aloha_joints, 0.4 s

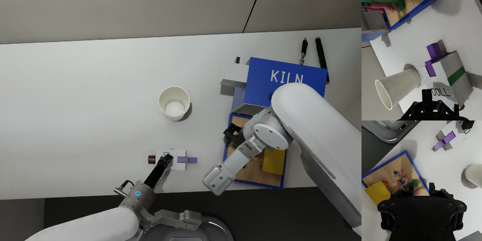R joints 103 18 -121 -55 25 -20 69, 523 -115 180, -6 12 -99, 62 78 6, 26. L joints -87 31 123 -99 -15 35 0, 491 52 91, 62 -35 -70, -61 35 -71, 0. Camera 444 10 866, 19 1 -98, 1 -100 -1
[-1.513, 0.547, 2.140, -1.729, -0.259, 0.617, -0.005, 0.00, 1.795, 0.309, -2.119, -0.957, 0.438, -0.357, 1.212, 0.37]

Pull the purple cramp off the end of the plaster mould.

[-1.513, 0.545, 2.141, -1.729, -0.259, 0.620, -0.003, 0.00, 1.756, 0.309, -2.123, -1.047, 0.697, 0.117, 1.084, 0.36]
